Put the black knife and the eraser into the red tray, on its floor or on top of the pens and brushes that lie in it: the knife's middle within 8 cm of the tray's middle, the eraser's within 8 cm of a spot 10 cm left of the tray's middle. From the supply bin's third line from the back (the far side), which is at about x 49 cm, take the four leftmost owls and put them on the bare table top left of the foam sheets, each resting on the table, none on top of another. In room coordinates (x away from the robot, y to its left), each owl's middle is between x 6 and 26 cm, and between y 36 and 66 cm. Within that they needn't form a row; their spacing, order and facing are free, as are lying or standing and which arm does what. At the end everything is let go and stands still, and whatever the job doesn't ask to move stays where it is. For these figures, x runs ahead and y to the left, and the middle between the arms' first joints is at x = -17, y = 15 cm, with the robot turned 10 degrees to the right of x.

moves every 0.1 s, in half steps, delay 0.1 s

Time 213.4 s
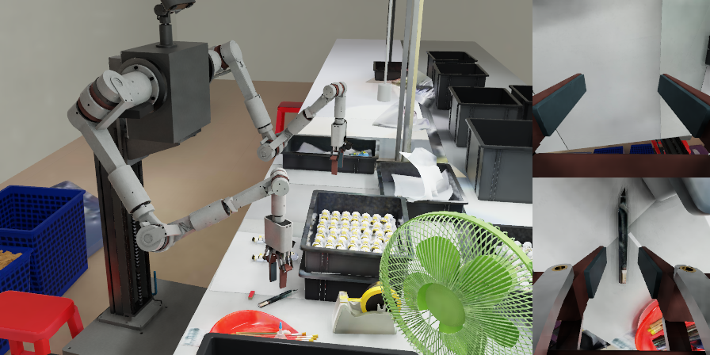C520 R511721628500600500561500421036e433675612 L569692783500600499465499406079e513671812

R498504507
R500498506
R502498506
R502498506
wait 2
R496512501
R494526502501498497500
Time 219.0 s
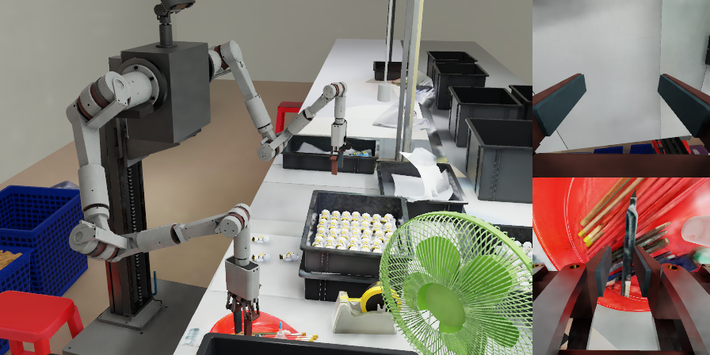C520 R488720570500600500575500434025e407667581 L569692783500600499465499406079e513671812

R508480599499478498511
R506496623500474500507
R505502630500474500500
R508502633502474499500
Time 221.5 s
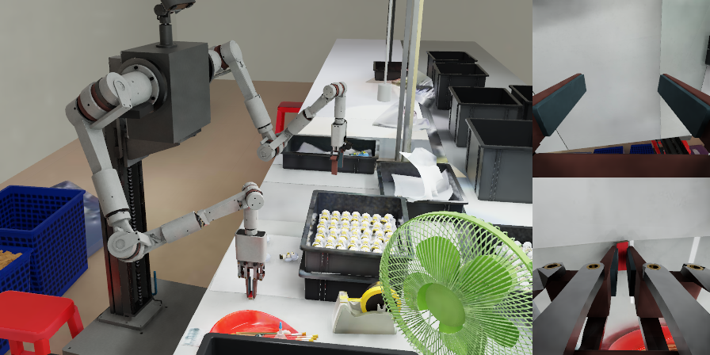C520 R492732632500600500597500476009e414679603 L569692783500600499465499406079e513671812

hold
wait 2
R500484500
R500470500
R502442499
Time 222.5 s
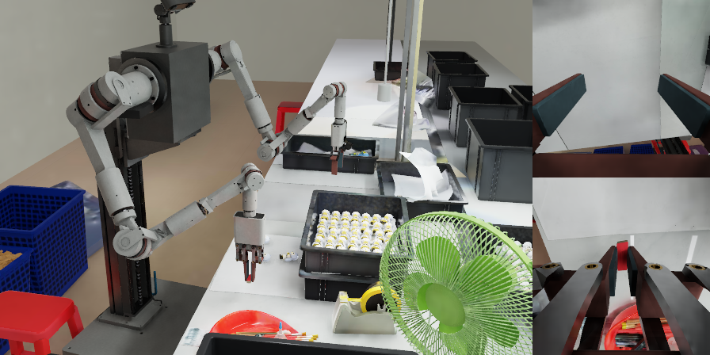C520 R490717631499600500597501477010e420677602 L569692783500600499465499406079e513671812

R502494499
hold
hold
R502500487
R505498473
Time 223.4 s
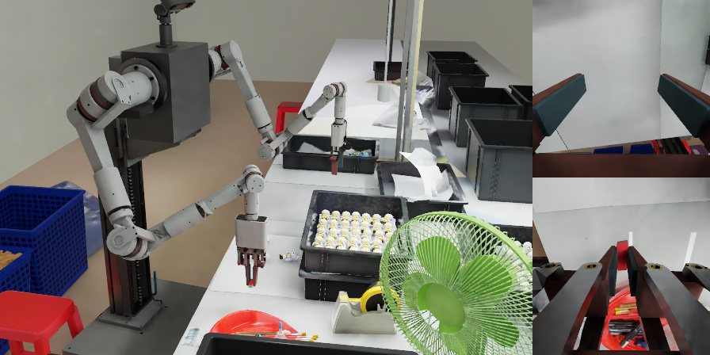C520 R492715617499600501597501477010e419673594 L569692783500600499465499406079e513671812

R513500383
R513506395
R507534431
R502560465
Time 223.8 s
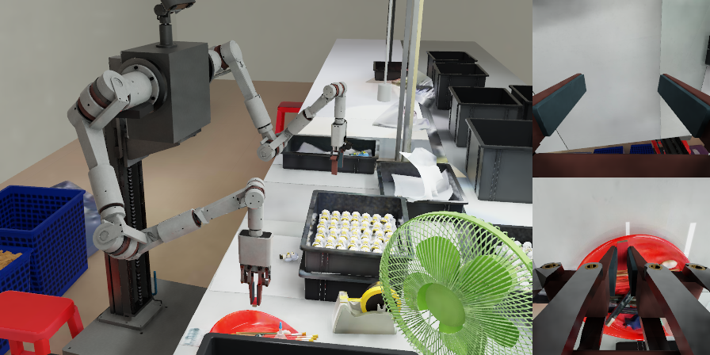C520 R496716594500600500597500476010e416668585 L569692783500600499465499406079e513671812

R498564488
R497558497
R498540501
R496526501
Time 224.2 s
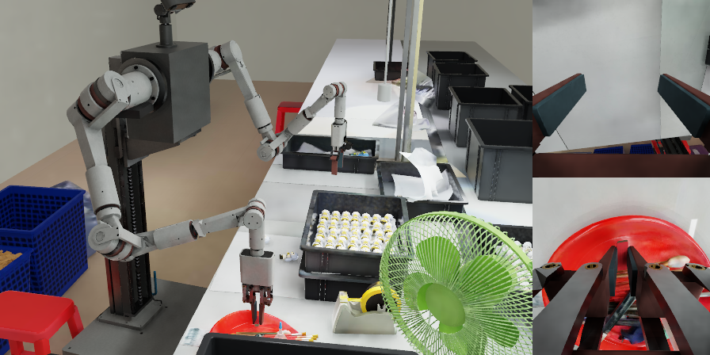C520 R497729591500600500597500476010e412669585 L569692783500600499465499406079e513671812

R498512501499500498517
R498504501499500498517
R498500501500500500512
hold
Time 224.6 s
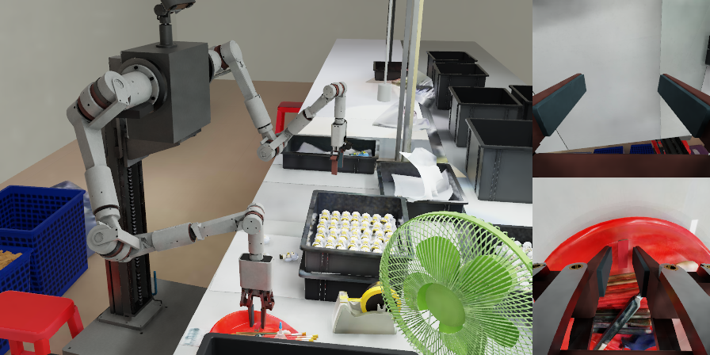C520 R496730591501600500597499476024e411670586 L569692783500600499465499406079e513671812

hold
hold
R500490500
R500478500
R499452498
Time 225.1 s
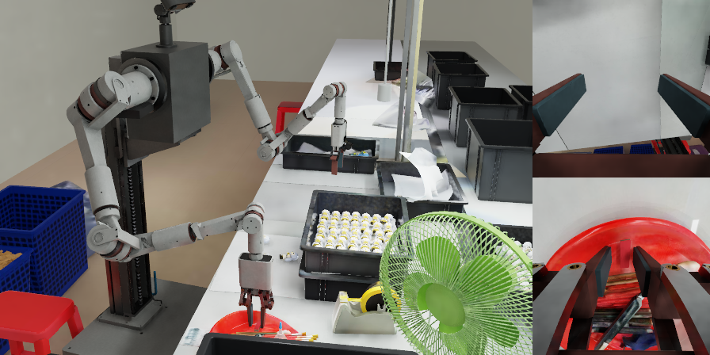C520 R496730592500600500597500476025e412670586 L569692783500600499465499406079e513671812

R496430495
R489424487
R481426482
R484448485
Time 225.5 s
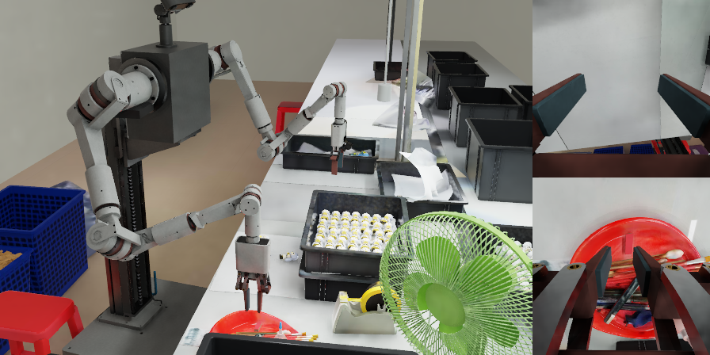C520 R493716591500600500597500477025e413667583 L569692783500600499465499406079e513671812

R492468490
R496486495
R499496498
hold
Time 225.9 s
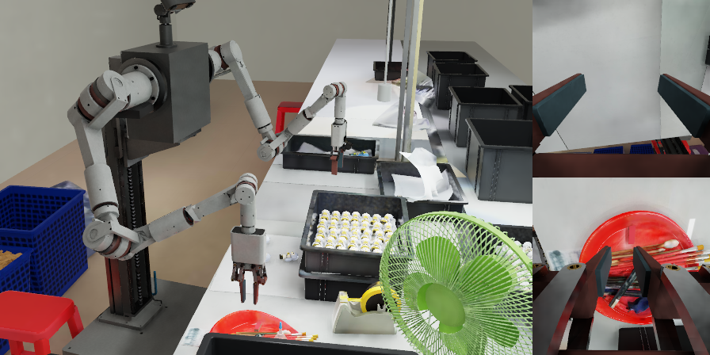C520 R491710589500600500597500476025e413666581 L569692783500600499465499406079e513670812

hold
L505498483499490503460
L508494469499478503460
L515486431498456505460
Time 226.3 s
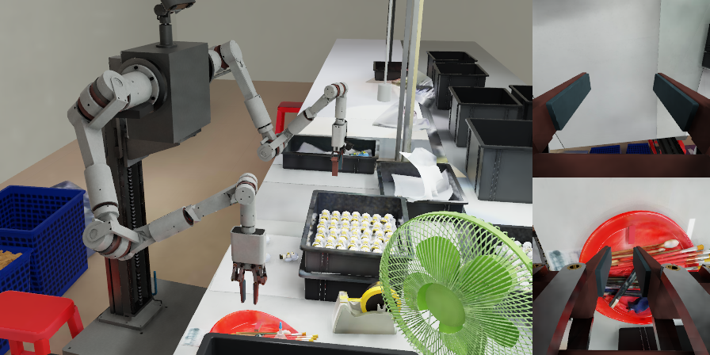C520 R491710589500600500597500476025e413666581 L570692781499600499470499404062e513669808

L521480401495436508473
L526474378493426511489
L528474371494422513500
L526476367493422511500
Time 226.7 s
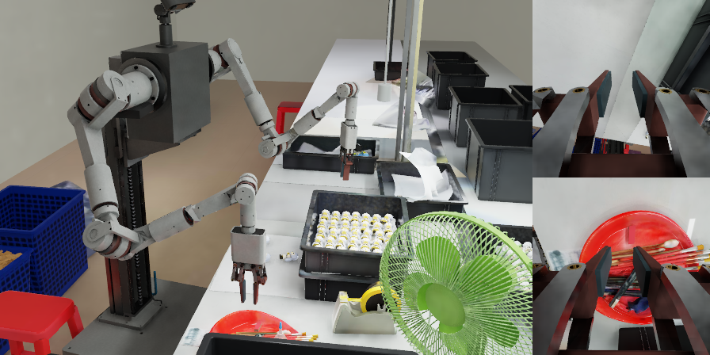C520 R491710589500600500597500476025e413666581 L575689760494600495521496402026e516662787

L527478369493420511500e507444414
L525484370493422511500e508446433
L528490373493422511500
L525494376493426511500
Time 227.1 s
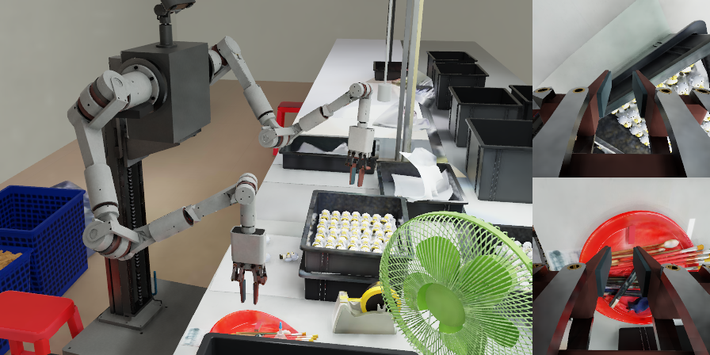C520 R491710589500600500597500476025e413666581 L581685733493599486575496434026e517651768

L522496384495432510500e503452456
L514496421496452508500e512474487
L510498456498474505500
L505500479499488503500
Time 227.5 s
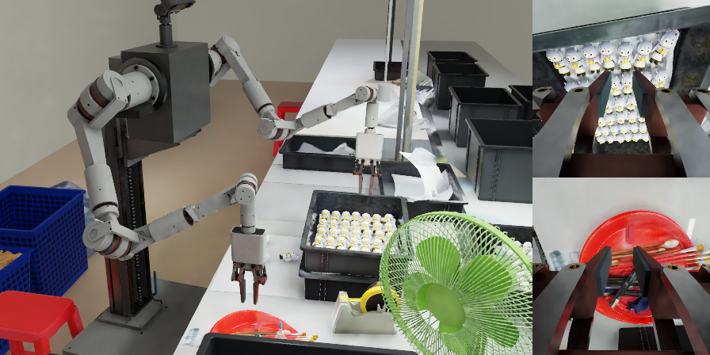C520 R491710589500600500597500476025e413666581 L585685712494598479596500472026e517642759

L500500494
hold
hold
L500512500
L501524497
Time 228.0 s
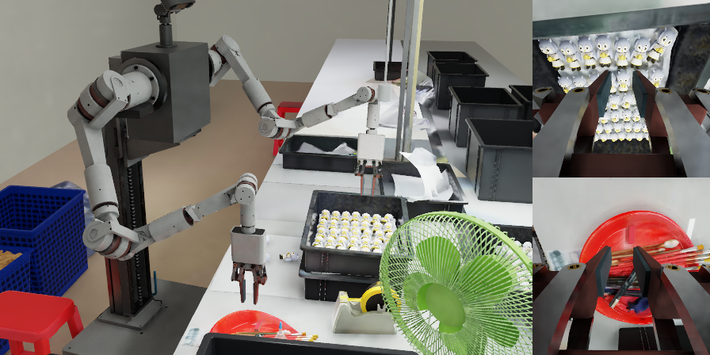C520 R491710589500600500597500476025e413666581 L586685711494597478597500476026e517642759

L499546496
L498564494500498500500e504538541
L497554497e511536549
L500540506
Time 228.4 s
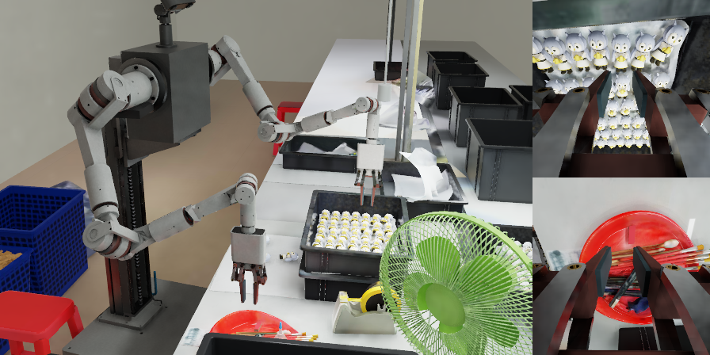C520 R491710589500600500597500476025e413666581 L586695709494597478597500477026e517646763

L501520502
L498506501e503506509
Le503504509
hold
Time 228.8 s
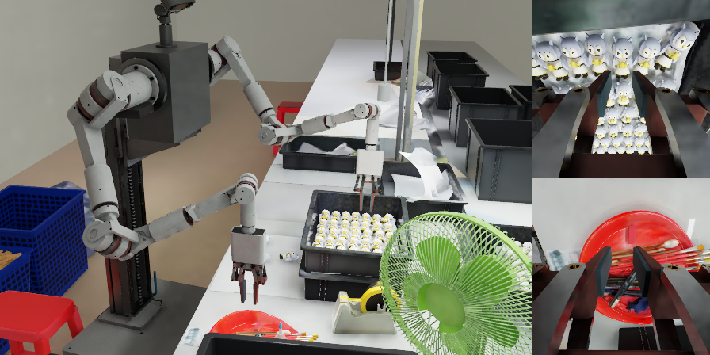C520 R491710589500600500597500476025e413666581 L585698709494597478597501476026e518648766

hold
hold
L501514502
L503530503501498497500
L501534504
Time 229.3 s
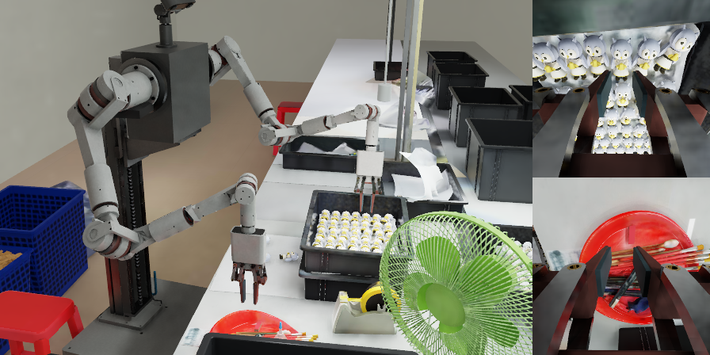C520 R491710589500600500597500476025e413666581 L586700709495597478597500477026e518649767

L498532501e516514539
L498524501e525510544
L502518510
L501510504
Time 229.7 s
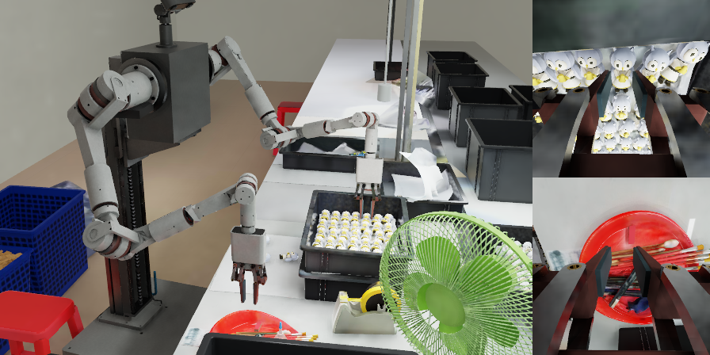C520 R491710589500600500597500476025e413666581 L587706710496598479597499478026e520652773

L500508500e516498522
L500506500501500502485e516498520
L502504506501502502484
L498502501500500500486
